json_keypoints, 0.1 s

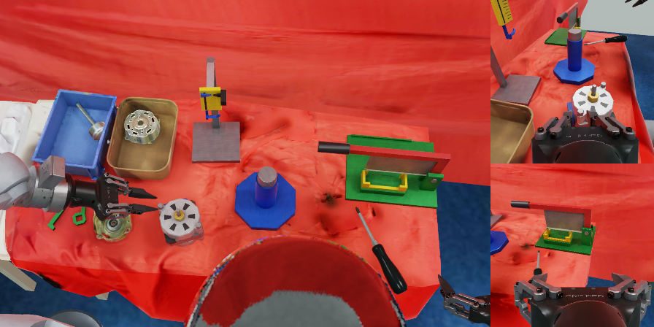R 297 -343 141, 78 23 -58, 26 -97 -3, 102. L 383 261 89, 21 -79 -58, -96 -26 0, 24. Camera -33 21 1107, 46 5 -89, 12 -99 0
{"right": {"points": [203.2, -370.0, 209.9, 281.6, -284.0, 142.2, 313.1, -401.6, 138.8]}, "left": {"points": [357.5, 355.7, 158.4, 361.9, 255.1, 89.4, 404.7, 266.8, 89.3]}}

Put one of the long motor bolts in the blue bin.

{"left": {"points": [359.2, 343.4, 150.3, 364.7, 243.2, 81.5, 403.7, 253.7, 81.2]}}
